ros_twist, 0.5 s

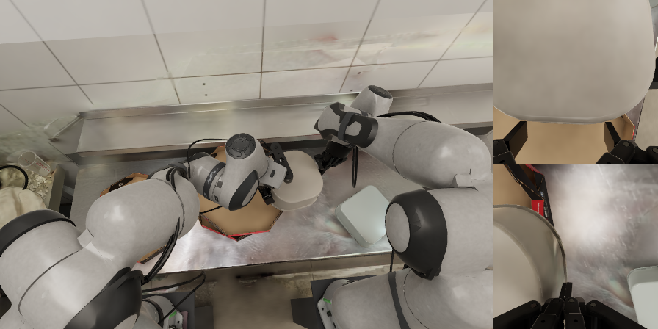R 422 -284 258, -21 28 -94, 16 -94 -31, 0. L 372 -79 282, 6 -21 -98, -97 -25 -1, 86. Camera 28 1 1213, 42 -3 -91, -8 -100 -1

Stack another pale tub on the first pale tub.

right_twist: {linear: {x: -0.030, y: -0.105, z: -0.018}, angular: {x: 0.00, y: 0.00, z: 0.00}}
right_gripper: {position: 0.000}
left_twist: {linear: {x: -0.032, y: -0.093, z: -0.013}, angular: {x: 0.00, y: 0.01, z: 0.00}}
left_gripper: {position: 0.086}
